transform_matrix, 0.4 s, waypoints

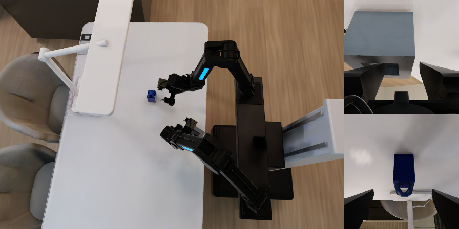R 403 -274 110, 64 -9 -77, 13 99 0, 79. L 267 -72 72, -33 -48 -81, 85 -53 -3, 52. Camera 345 213 1322, 1 -29 -96, -100 -3 0
right matrix: -0.760 0.132 0.636 0.403 0.100 0.991 -0.086 -0.274 -0.642 -0.002 -0.767 0.110; gripper: 0.079
left matrix: 0.417 0.848 -0.327 0.267 0.699 -0.529 -0.481 -0.072 -0.581 -0.028 -0.813 0.072; gripper: 0.052

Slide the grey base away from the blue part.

right matrix: -0.761 0.132 0.635 0.403 0.099 0.991 -0.087 -0.274 -0.641 -0.003 -0.767 0.109
left matrix: 0.437 0.849 -0.298 0.271 0.710 -0.529 -0.466 -0.071 -0.553 -0.008 -0.833 0.073; gripper: 0.033
